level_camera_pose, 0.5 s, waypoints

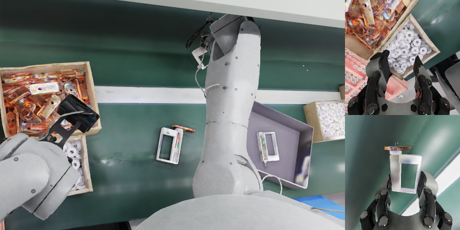R 433 785 427, 25 92 31, 61 10 -79, 58. L 43 728 103, 16 96 24, 84 0 -55, 45. Camera 840, 36 89 27, 93 -38 0
R608696357525592531561510421058 L511682276516596524584500445045

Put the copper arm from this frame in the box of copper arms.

R597686346502589545598507482018 L510682276516596524583500445046
